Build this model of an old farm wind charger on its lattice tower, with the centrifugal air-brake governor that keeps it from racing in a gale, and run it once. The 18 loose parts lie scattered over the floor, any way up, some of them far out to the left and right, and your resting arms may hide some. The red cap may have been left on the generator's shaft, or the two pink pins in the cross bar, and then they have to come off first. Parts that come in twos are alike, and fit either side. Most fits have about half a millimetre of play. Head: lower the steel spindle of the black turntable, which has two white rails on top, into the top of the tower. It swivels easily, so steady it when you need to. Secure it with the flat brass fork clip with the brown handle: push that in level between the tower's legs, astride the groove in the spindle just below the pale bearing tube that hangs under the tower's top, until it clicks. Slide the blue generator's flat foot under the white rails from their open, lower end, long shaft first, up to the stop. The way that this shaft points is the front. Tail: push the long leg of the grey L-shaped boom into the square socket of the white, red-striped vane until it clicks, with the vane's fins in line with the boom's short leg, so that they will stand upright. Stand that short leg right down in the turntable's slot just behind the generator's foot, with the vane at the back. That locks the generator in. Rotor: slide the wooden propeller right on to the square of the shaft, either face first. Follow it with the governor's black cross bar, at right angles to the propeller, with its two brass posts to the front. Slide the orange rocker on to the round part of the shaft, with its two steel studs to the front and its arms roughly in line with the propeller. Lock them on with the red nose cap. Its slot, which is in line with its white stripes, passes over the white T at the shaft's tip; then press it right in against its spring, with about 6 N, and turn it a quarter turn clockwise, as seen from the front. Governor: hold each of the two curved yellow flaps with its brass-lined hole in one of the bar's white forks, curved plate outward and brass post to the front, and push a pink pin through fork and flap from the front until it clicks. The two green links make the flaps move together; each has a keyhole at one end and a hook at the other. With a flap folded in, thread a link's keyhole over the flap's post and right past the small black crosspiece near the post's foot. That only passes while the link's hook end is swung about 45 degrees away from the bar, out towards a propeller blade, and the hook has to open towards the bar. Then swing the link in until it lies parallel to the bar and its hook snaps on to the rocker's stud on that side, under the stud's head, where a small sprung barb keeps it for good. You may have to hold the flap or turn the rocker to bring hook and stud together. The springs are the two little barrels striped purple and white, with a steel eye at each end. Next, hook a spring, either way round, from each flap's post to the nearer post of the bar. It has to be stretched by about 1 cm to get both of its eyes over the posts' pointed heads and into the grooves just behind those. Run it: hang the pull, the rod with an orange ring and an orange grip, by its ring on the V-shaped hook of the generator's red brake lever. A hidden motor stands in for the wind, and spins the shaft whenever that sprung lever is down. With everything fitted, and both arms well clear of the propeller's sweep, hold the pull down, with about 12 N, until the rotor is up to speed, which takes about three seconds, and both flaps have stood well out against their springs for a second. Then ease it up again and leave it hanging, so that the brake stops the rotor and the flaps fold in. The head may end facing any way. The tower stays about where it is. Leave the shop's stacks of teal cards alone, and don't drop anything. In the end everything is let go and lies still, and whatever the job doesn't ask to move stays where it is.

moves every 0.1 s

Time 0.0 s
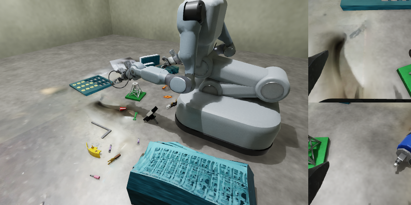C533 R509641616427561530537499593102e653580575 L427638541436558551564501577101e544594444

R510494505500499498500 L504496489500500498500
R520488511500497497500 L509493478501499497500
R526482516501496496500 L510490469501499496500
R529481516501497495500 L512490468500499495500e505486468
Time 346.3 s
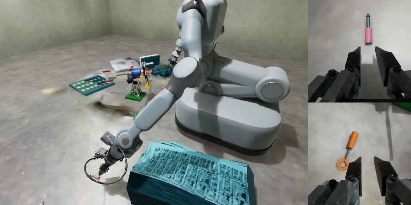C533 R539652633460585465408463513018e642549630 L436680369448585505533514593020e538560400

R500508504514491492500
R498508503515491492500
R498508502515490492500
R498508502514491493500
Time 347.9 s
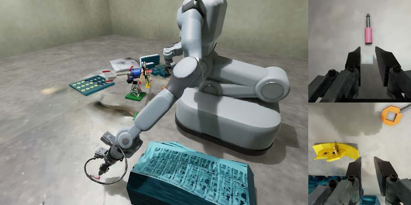C533 R542669644508590544414528457018e617569627 L436680369448585505533514593020e538560400

R503512505515491491500
R503513503514491491500
R504513504514492491500
R504512505515492491500
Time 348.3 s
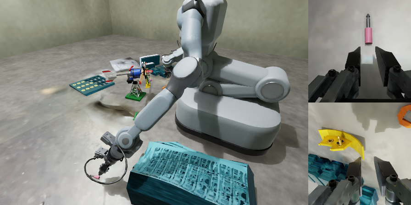C533 R543673647511577563425548455018e611576621 L436680369448585505533514593020e538560400

R504512505515492491500
R504513506515491491500
R511516502513494491500
R510511501508497493500e502517471
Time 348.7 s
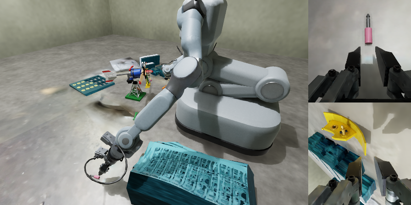C533 R543677649510560579437565458018e609586608 L436680369448585505533514593020e538560400

R507509501506498495500
R504507504508497495500
R504508503509495494500
R504507502506496496500
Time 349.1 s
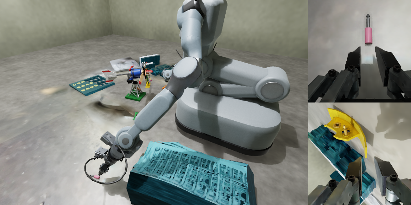C533 R544679650510551586444574463018e607590601 L436680369448585505533514593020e538560400

R504506503506497496500
R502506504508496495500e497509480
R501505501505497497500e500508483
R508506498
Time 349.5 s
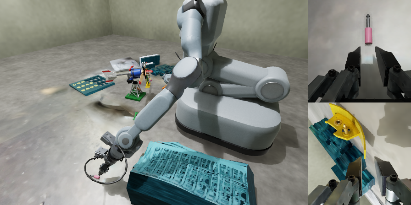C533 R544681651508544590449579466018e606592597 L436680369448585505533514593020e538560400

R503501501
hold
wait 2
R501504511 L494509502500499498500
R501507519501500501500 L490516504
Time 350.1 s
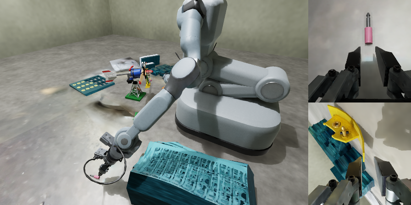C533 R544682651508544589448578465018e605592597 L436681369449586505533514593020e537561401

R501505520 L489514504
R501505515e499503493 L493513501
R500505513501500501500e500504491 L495513501
R504507508 L496512502
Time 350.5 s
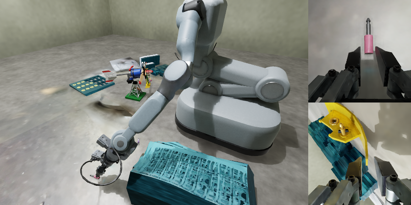C533 R544684659507542590447578467018e605593596 L431686370449586505533514593020e529565406

R503505507 L498510501
R500503506 L498509501
R499502507 L498508501
R499501504e500503492 L499506501
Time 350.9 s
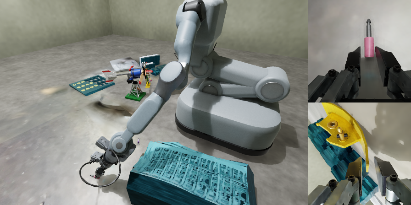C533 R545686661507543590447578467018e604592596 L430689371449586505533514593020e525567408

R499501504e500504491 L500505501
R503505501 L500506502
R503503502 L500506502
R501502502 L500505502
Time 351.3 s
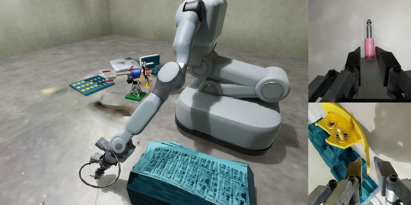C533 R545686663507542590447578467018e604593594 L429690371449586505533514593020e523568410

R499501501500500500482 L501503501500500499480
R499500501500500500482 L501502502500500499480
R498499500500500500491 L501502501500500499488
L501502501500500499488
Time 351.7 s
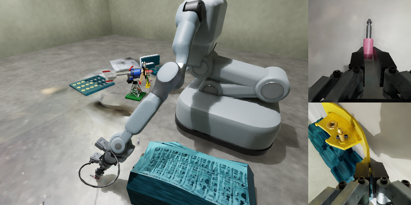C533 R546686664507542590447579468003e604593594 L429690371450586504533514593013e522568411

L501502501500500500488
L502502501
L502502501
L502502500
L502501500
L502501500
